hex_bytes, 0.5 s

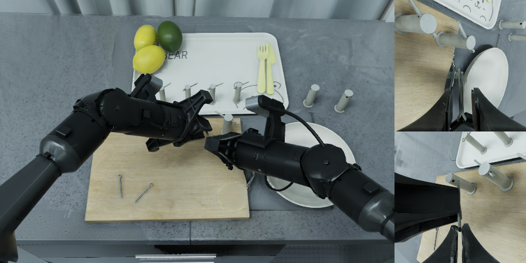R 26 577 318, -71 51 49, 67 70 25, 3. L 6 571 347, 66 70 29, 66 -72 24, 14. Camera 705, 0 86 51, 100 1 0

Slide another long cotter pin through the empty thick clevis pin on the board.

7F68098147C57B86A6FFF8C57136C87CA80DC06ACC
